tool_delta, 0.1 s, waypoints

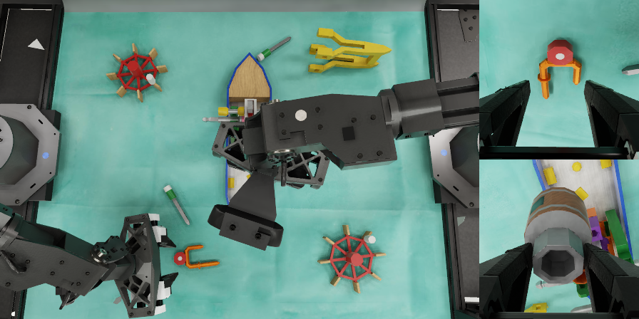R 40 521 92, 2 100 1, -95 2 32, 36. L -132 623 -67, 27 96 -5, -13 9 99, 43. Camera 687, -1 98 19, 100 1 0

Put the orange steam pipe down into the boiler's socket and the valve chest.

R519520537498501475486 L500500500500500500501
